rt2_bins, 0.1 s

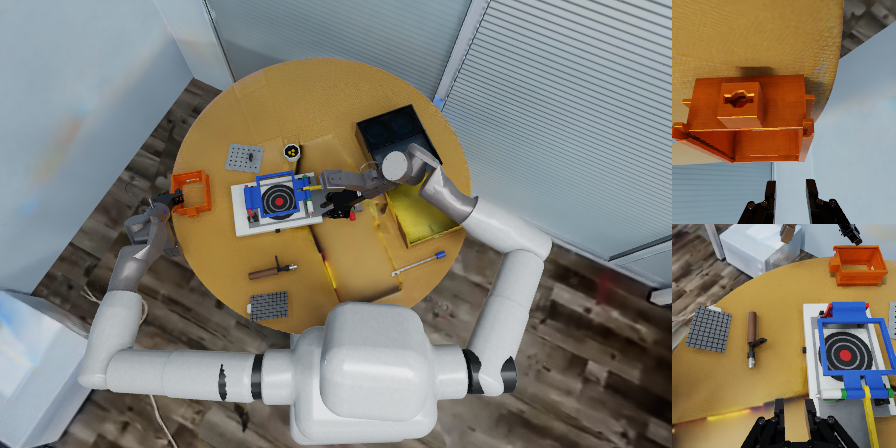R 401 70 243, -12 70 -70, 99 16 -1, 18. L 521 542 101, 71 9 -70, -15 99 -1, 27. Camera 38 52 1227, 31 -1 -95, -2 -100 0

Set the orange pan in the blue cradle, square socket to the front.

0 128 128 128 128 128 128 191 127 129 125 128 128 128 153
